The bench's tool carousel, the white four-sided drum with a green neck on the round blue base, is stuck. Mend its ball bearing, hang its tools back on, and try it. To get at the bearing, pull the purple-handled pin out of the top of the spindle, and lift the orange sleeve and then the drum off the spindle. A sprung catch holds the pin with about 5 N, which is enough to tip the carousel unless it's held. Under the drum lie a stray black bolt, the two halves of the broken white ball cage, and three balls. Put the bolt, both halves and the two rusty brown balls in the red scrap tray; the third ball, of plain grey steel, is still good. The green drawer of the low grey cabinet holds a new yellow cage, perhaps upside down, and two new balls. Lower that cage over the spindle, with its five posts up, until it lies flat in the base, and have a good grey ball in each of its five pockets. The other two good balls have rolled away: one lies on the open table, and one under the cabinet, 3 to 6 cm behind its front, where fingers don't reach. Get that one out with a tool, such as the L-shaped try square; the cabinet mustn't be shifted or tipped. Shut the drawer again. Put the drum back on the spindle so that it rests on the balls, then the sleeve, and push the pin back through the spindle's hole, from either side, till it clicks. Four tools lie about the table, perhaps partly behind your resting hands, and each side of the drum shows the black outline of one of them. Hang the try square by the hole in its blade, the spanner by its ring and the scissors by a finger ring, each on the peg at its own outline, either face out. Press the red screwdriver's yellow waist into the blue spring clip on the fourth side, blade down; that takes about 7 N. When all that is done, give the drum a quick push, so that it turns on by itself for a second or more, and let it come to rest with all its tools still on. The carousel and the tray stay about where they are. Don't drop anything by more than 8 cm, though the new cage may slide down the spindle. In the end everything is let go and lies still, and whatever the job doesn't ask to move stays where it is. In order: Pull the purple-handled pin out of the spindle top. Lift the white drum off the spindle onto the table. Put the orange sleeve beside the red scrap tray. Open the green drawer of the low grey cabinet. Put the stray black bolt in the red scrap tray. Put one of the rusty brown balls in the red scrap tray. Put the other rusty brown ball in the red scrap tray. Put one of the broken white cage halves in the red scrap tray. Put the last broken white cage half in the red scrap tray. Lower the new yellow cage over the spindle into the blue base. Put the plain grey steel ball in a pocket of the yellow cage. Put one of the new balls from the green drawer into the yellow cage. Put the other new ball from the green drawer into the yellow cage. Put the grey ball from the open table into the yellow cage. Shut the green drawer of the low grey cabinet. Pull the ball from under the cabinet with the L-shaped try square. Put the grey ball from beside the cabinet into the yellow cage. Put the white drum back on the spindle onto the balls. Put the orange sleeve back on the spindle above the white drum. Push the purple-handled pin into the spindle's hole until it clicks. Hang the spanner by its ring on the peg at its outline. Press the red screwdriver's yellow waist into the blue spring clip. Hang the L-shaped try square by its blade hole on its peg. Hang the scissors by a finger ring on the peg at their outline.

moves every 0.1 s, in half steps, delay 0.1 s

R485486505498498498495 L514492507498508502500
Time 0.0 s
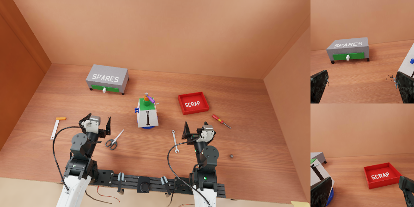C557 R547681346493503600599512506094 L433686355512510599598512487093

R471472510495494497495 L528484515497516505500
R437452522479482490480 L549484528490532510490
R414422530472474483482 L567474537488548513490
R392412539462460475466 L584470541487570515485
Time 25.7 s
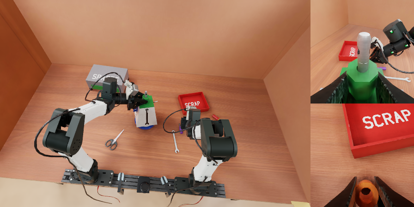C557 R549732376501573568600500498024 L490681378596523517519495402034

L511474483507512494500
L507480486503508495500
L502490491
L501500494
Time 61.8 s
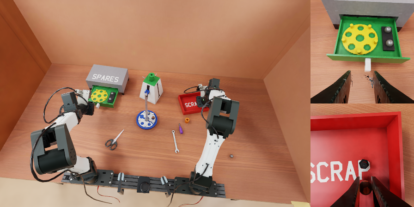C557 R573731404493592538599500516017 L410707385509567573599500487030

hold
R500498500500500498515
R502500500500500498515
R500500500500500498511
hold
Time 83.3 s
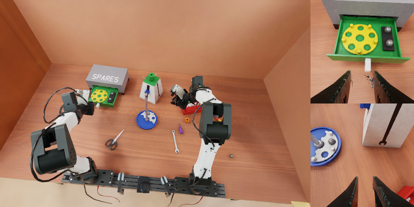C557 R521711392436571528539498592021 L410707385509567573599500487030

R356508449501484512500
R380524454496490511500
R431534472495498507500
R464544485495502505500
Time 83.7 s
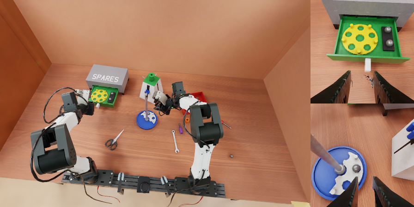C557 R498715385429566522527498596021 L410707385509567573599500487030

R488538490493504504500
R494524491492502502500
R493502495
R492496500
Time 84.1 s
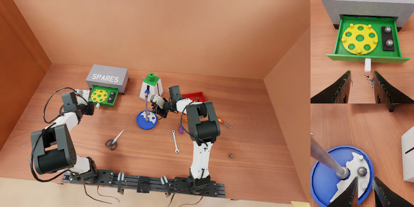C557 R496721383428566520528500596021 L410707385509567573599500487030

R494496499
R494496499
R494496501
R496496501
R496496499
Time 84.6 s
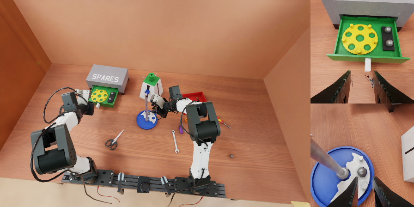C557 R495720383428566521528501596021 L410707385509567573599500487030

R496498499
R496498499
hold
hold
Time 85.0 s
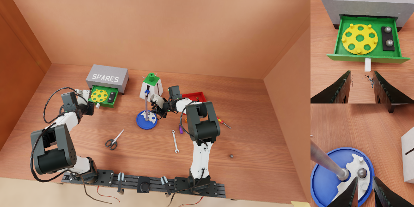C557 R495720383427566521528501596021 L410707385509567573599500487030

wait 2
R500512498
R497528497500496502500
R501542496
R503554493
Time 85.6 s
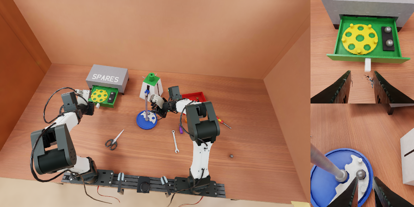C557 R494721384427565522528499596021 L410707385509567573599500487030

R507550494
R508538498497500497500
R508524498
R508516500
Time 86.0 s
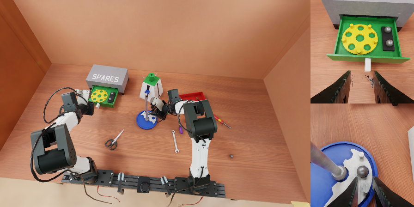C557 R494727383426565520527502596021 L410707385509567573599500487030

R508514500
R508514500
R508514500
R508514500
R506512501
R504508501
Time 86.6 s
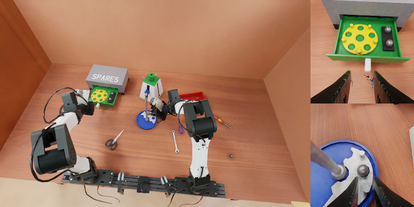C557 R494728383427565519527502596021 L410707385509567573599500487030

R504506501
R502504502
hold
hold
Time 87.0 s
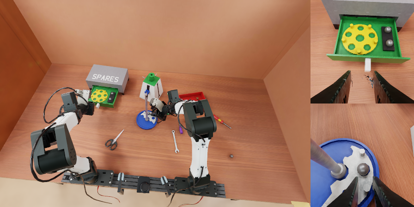C557 R495729383427566519527501596021 L410707385509567573599500487030

R500500500500500500479
R500500500500500500479
R500500500500500500493
R500500500500500500493
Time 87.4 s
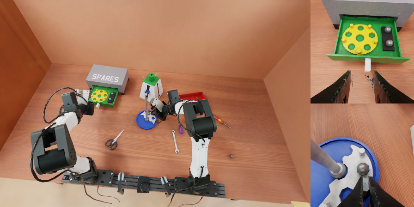C557 R495729383427566519527501596008 L410707385509567573599500487030

R500500500500500500493
R499464513506500501493
R495428526513500503493
R499416533513500503492
R501406541515500505492
R506402546517500504492
R510404547517500504492
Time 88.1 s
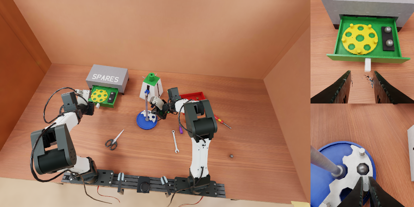C557 R495726384428567518527502596008 L410707385509567573599500487030

R529402549517506504492
R546398554517510504492
R593396562515526503492
R629396569516538501492
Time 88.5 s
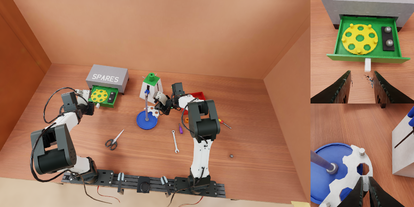C557 R502720389429567522532502595008 L410707385509567573599500487030

R656414559510550500492
R663432547506556499492
R666430549506560501492
R667424552508562500492
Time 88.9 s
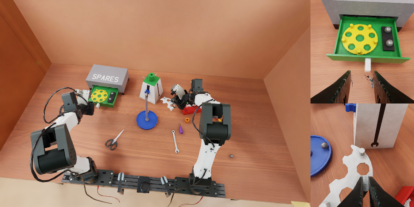C557 R528712398439567541555499583008 L410707385509567573599500487030

R669444552506562501492
R668460550502560502492
R649476546502548502492
R627498540502538502492
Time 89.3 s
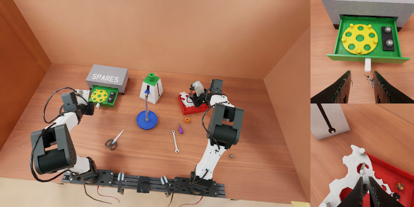C557 R555710403455568558579499562008 L410707385509567573599500487030

R574548523499522504492
R535578509497514505492
R509574502497506505492
R498568492493504506492
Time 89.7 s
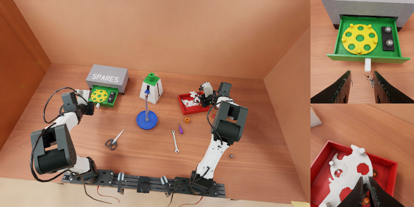C557 R568720407462567564585498552008 L410707385509567573599500487030

R499536496497504505492
R502510500
R502496502
R502494502
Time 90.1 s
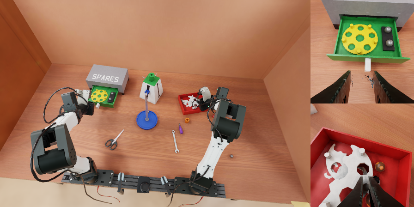C557 R567726406462568563585499552008 L410707385509567573599500487030

R502494502
R502494502
R502494502
R502494502
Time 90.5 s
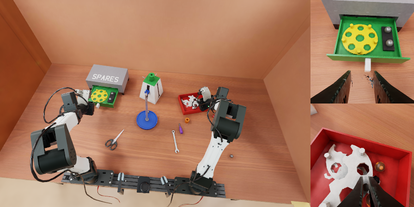C557 R567725406462568563586500551008 L410707385509567573599500487030

R502494502
R502496502
R500496502
R500496502
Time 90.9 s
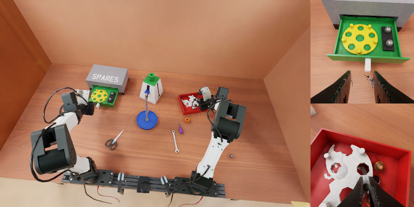C557 R568725406462568563586501550008 L410707385509567573599500487030

R500496502
R500496502
R500496502
R500496502
R498496502
R500496500
hold
R500496502
R498496502
R498496502
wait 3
R500496502500500498514 L506508511486486493500
R500496502500500498514 L515516523472470485500
R504444511507500496511 L515508542461444480500
R507392523513498493500 L507494552457420481500
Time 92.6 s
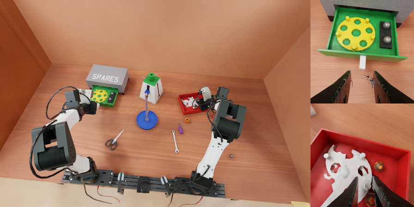C557 R568725406462568563586502550021 L413710386509575565600494493030

R495364524517492494500 L496484556461400490500
R480354521519488494500 L490482557467390499500
R428406487510472498500 L487484554478382511495
R383458459502458500500 L485484554488378521495
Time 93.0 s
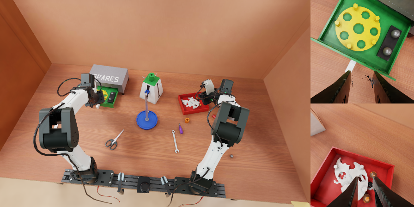C557 R567709407461566564585500552021 L418709392493591541593492535029

R342486458502438502500 L486484558504378536500
R328496459505426503500 L485482563518380547500
R327500457509418506506 L487490562534394554500
R328496461515412511506 L485498563547406559500
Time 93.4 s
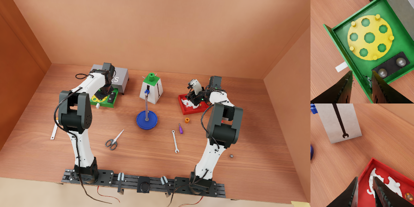C557 R543706400442567547566504575023 L421709400461590521562509578026

R328506459517412515505 L478510541543432548500
R325514456516412519500 L475520528538456535500
R326520449515418521500 L476508513525474523500
R328522453518424525500 L478502505514486517500
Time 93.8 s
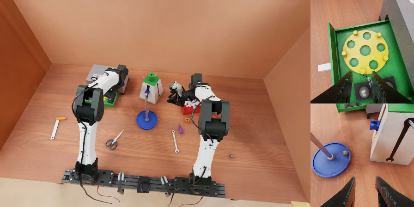C557 R511706392420559514520504598028 L421711407438576520532502595026

R351532454513438524500 L481508496503492514500
R370540458508452521500 L485510495501494512500
R413550467503468516500 L487512495498496511500
R442556476500478510500 L487514495496496511500
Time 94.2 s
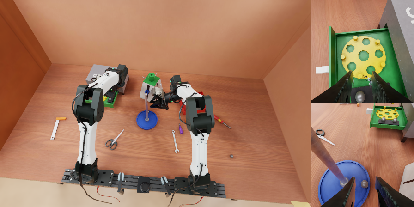C557 R491711385414551494493501600028 L420711407436574520530499595026

R470560486499488506500 L491512494496498509500
R488562490497494503500 L493508495497500505500
R494546489496496501500 L496502499
R495538485494496501500
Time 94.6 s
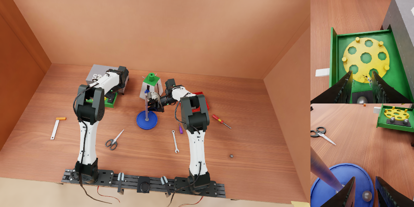C557 R486717385413549490487499599028 L419713406433572519529502596026

R495530485494496501500
R494530483492496502500
R494530483492496500500
R494530483492496500500
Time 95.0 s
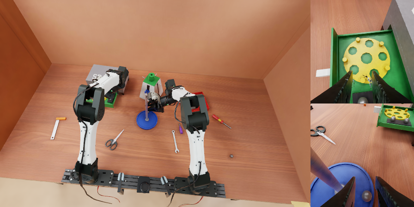C557 R486718385413549489487499599028 L419713406433572519529502596026

R495524485494498499500
R496512489
R498506492
hold
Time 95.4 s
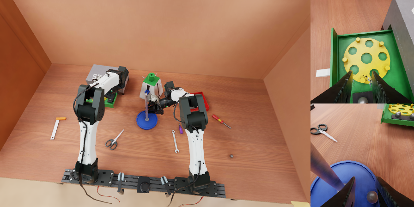C557 R486721383414549487486501599028 L419713406433572519529502596026

hold
hold
hold
hold
